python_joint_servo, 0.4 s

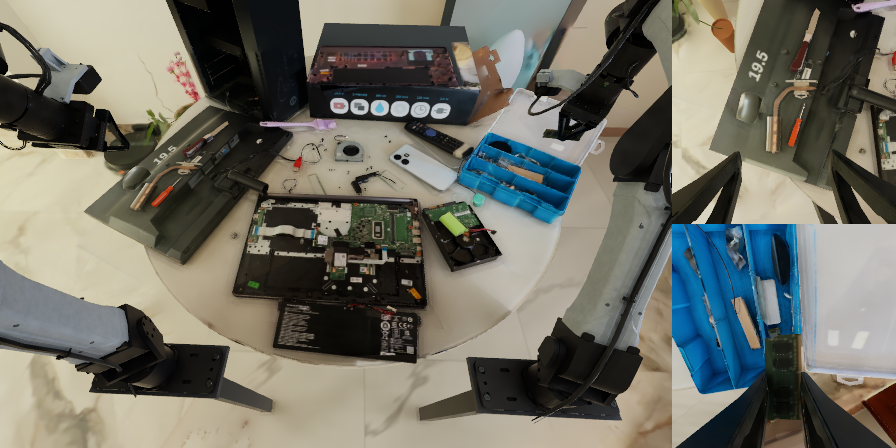R joints -16 136 138 -86 0 -68, 462 -442 135, 12 -3 -99, 78 -61 11, 28. L joints 28 84 80 -60 16 30, 323 433 209, 49 -4 -87, -8 -100 0, 71. Camera -77 -2 556, 57 5 -82, 5 -100 -3
right.servo_j([-0.282, 2.366, 2.415, -1.495, -0.007, -1.194])
right.gripper.move(0.028)
left.servo_j([0.495, 1.473, 1.394, -1.053, 0.273, 0.516])
left.gripper.move(0.071)

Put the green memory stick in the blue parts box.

right.servo_j([-0.332, 2.469, 2.397, -1.494, 0.034, -1.315])
right.gripper.move(0.000)
